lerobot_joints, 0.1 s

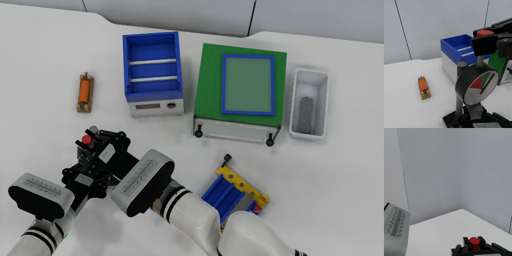R joints 36 122 -142 -89 -11 25 43, 331 209 234, 48 82 -30, 86 -50 0, 17. L joints 5 -81 155 109 54 -39 -98, 317 213 111, 79 -21 -57, -26 -97 -1, 22. Camera 115 3 1025, 31 4 -95, 12 -99 0
{"right_j1.pos": 35.9, "right_j2.pos": 122.3, "right_j3.pos": -142.4, "right_j4.pos": -89.4, "right_j5.pos": -10.6, "right_j6.pos": 24.6, "right_j7.pos": 42.5, "right_grip.pos": 29, "left_j1.pos": 4.5, "left_j2.pos": -80.7, "left_j3.pos": 155.4, "left_j4.pos": 109.3, "left_j5.pos": 53.9, "left_j6.pos": -39.3, "left_j7.pos": -98.0, "left_grip.pos": 36}

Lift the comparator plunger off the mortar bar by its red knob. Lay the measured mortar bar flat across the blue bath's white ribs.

{"right_j1.pos": 35.9, "right_j2.pos": 122.3, "right_j3.pos": -142.4, "right_j4.pos": -89.4, "right_j5.pos": -10.7, "right_j6.pos": 24.6, "right_j7.pos": 42.8, "right_grip.pos": 0, "left_j1.pos": 7.3, "left_j2.pos": -79.9, "left_j3.pos": 155.8, "left_j4.pos": 110.1, "left_j5.pos": 57.1, "left_j6.pos": -38.8, "left_j7.pos": -99.4, "left_grip.pos": 0}
